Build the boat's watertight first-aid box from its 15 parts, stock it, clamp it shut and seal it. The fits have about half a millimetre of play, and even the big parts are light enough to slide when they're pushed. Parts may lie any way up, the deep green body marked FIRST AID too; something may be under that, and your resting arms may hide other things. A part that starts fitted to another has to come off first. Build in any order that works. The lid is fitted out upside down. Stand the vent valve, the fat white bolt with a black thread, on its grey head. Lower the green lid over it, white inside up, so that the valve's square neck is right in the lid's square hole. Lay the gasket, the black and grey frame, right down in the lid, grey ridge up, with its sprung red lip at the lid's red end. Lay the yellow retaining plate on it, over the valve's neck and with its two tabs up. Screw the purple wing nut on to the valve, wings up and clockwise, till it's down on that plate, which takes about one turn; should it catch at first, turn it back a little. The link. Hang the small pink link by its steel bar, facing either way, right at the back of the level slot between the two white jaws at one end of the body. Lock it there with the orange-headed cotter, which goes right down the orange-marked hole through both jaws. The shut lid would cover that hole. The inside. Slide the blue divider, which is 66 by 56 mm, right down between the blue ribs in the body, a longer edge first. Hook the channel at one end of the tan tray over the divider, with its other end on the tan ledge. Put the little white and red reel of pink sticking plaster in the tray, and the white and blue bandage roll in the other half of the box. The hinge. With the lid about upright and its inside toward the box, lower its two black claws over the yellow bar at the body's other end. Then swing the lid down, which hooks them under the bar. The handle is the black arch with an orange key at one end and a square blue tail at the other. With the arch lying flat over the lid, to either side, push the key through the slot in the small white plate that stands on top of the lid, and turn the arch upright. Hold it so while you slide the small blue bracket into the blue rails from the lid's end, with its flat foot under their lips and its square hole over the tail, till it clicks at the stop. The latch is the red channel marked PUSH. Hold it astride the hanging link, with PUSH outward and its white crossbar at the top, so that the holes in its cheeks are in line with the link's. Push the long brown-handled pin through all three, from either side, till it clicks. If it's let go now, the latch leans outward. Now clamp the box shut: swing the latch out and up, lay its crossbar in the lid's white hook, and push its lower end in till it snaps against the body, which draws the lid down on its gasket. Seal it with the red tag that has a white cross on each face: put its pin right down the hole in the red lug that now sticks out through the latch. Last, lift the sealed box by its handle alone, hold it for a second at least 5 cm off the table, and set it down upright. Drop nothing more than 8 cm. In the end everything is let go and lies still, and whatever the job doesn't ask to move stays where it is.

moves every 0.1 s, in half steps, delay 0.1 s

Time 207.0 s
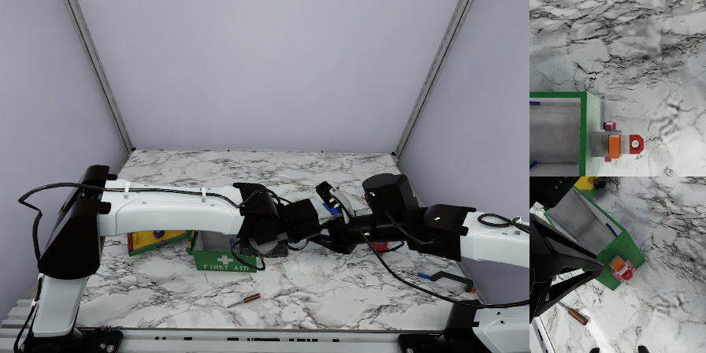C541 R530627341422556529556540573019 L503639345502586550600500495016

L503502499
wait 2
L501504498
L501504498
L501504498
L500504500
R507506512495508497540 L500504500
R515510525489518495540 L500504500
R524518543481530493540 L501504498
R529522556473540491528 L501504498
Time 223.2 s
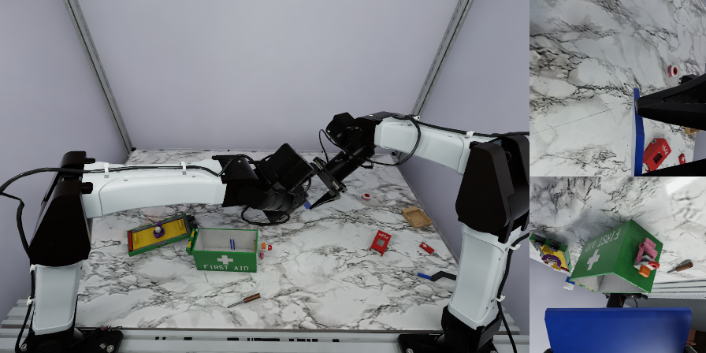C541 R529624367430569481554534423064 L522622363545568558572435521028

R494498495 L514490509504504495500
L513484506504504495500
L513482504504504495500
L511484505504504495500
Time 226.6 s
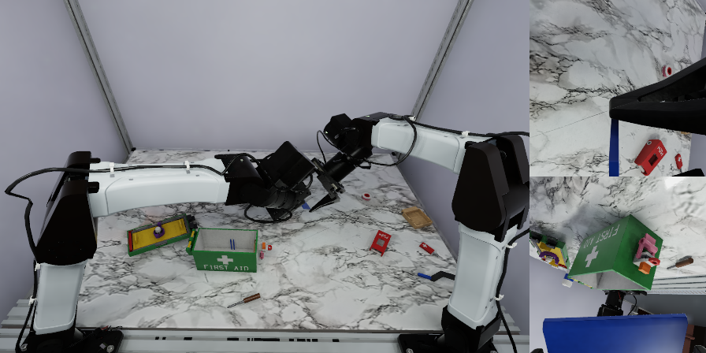C541 R527624367430568479554532423077 L524621365547567558572434519003

R547456505500500500500
R558446508
R555446511501500503500
R545456508
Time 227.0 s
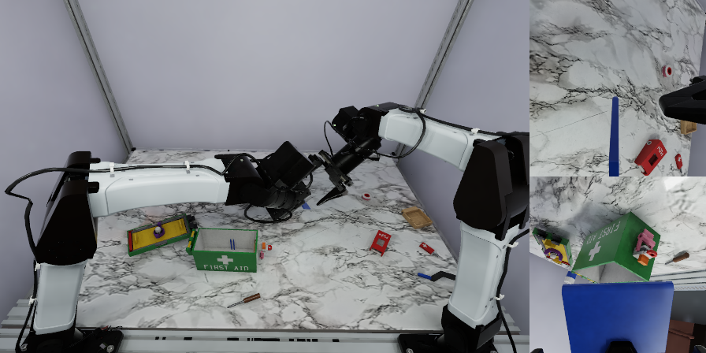C541 R533618369430569481554533423077 L524621365547567558572434519003

R528480498 L485502495492496503498
R514492494 L468504489483494507498
R506504492 L443508479473492516498
R503506495 L422510474464492520498
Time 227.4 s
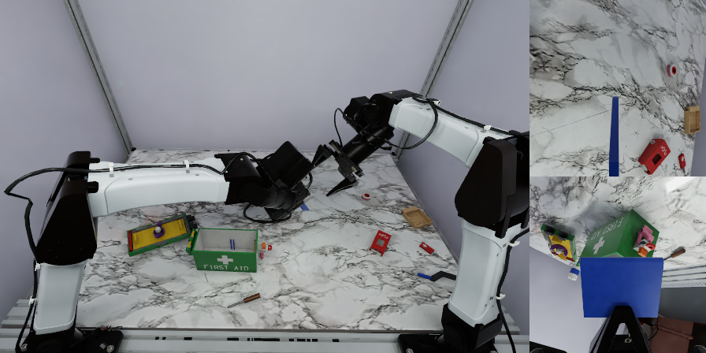C541 R537614370430569481554534423077 L523622364545570556573436522003

L406510470458490527498
L394510467456490528498
L390502461453490529498
L388502455453490529498
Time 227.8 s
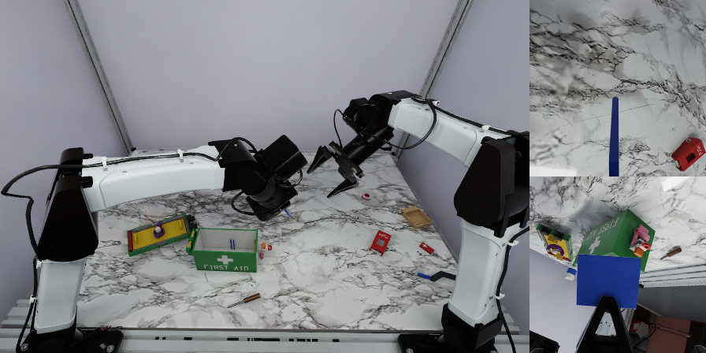C541 R537614369430569480555533423077 L512625361533583544579450535003

L386498452451490528498
L385498449451490528498
L386498447452490530498
L393496446456490528498
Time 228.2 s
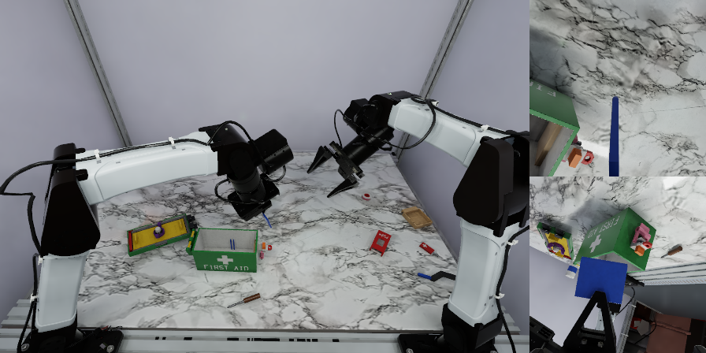C541 R537614370429568480554534423077 L499627357519594527583469547003

L410492452462492524498
L420496455465492521498
L430494460469494518498
L437496465473494516498
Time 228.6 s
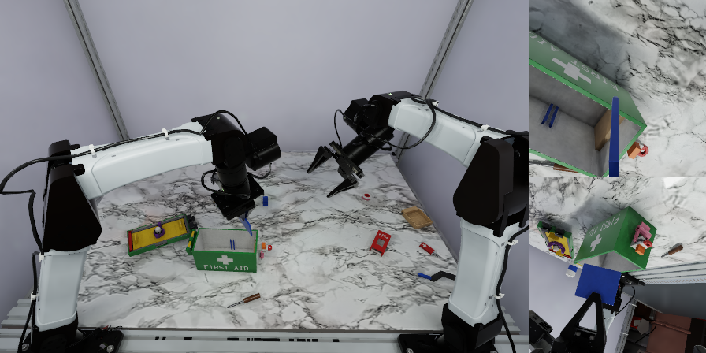C541 R537614370429568480554534423077 L488626353509599511583487554003

L444496469477494516498
L455496474481496513498
L465500476485498508498
L472506480488498507498
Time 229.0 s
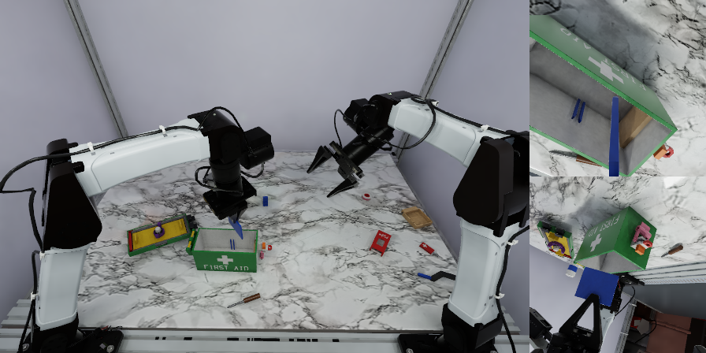C541 R537614370429568480554534423077 L484626351505600505582493557003

L475514483490498506498
L474520485490498506498
L474522485490498506498
L477512487491498505498
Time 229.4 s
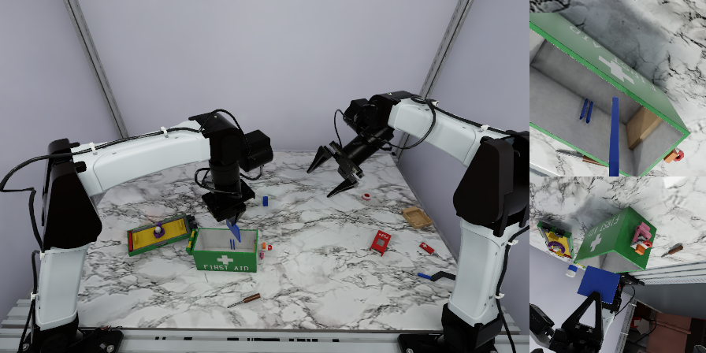C541 R537614370429568480554534423077 L483628350503600503582496557003

L481504489494498504498
L481500489494500504498
L481500489494500504498
L479500488494498504498
L481500489494498504498
L481498489
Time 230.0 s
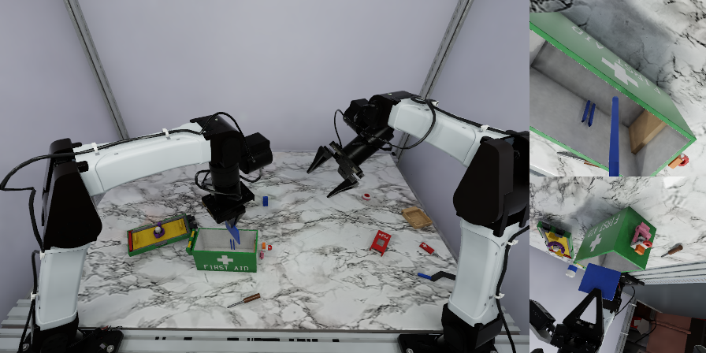C541 R537614370429568479554534423077 L482630350502600502582498557003

L486494491
L490492493
L494492495
L495496496
